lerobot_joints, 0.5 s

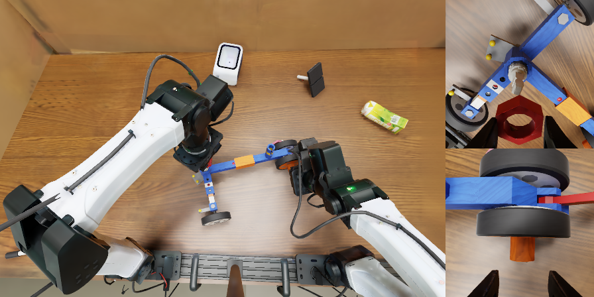R joints 18 65 28 -25 -2 5, 248 -169 80, 47 17 -87, 26 -96 -5, 37. L joints -33 95 83 -78 1 -90, 248 84 180, 0 -2 -100, 83 -56 1, 31. Camera 42 6 748, 38 5 -92, 2 -100 -5
{"right_j1.pos": 17.7, "right_j2.pos": 64.7, "right_j3.pos": 27.7, "right_j4.pos": -25.0, "right_j5.pos": -2.0, "right_j6.pos": 4.7, "right_grip.pos": 37, "left_j1.pos": -33.1, "left_j2.pos": 95.0, "left_j3.pos": 83.2, "left_j4.pos": -77.9, "left_j5.pos": 0.6, "left_j6.pos": -90.4, "left_grip.pos": 31}

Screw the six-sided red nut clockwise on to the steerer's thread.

{"right_j1.pos": 17.7, "right_j2.pos": 64.7, "right_j3.pos": 27.7, "right_j4.pos": -25.0, "right_j5.pos": -2.0, "right_j6.pos": 4.7, "right_grip.pos": 38, "left_j1.pos": -31.8, "left_j2.pos": 96.4, "left_j3.pos": 82.1, "left_j4.pos": -76.9, "left_j5.pos": -0.1, "left_j6.pos": -91.0, "left_grip.pos": 12}
